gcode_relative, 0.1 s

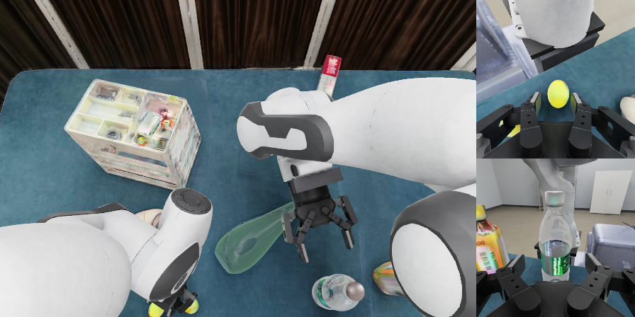R 267 -175 149, -92 -30 -26, -32 95 1, 85. L 159 166 31, -50 26 -83, 47 88 0, 44. Camera 176 -3 860, 37 2 -93, 4 -100 0

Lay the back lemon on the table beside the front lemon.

T1 G91 G1 X0.0 Y0.0 Z0.0 A0.0 B0.0 C0.0 S84.8
T2 G91 G1 X2.5 Y-1.3 Z8.4 A0.0 B-0.1 C0.0 S44.1
